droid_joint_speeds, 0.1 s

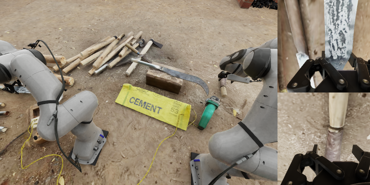R joints -7 38 -8 -104 9 152 -17, 672 -523 47, 17 -5 -98, 8 100 -4, 88. L joints 62 57 18 -71 -18 126 -17, 202 1073 19, 0 0 -100, -99 -15 0, 59. Camera -175 10 844, 57 13 -81, 24 -97 1

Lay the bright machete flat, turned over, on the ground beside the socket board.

[-0.02, 0.10, 0.02, 0.07, 0.00, 0.04, 0.00, 0.00, 0.01, 0.04, -0.01, 0.00, -0.01, 0.04, 0.01, 0.79]
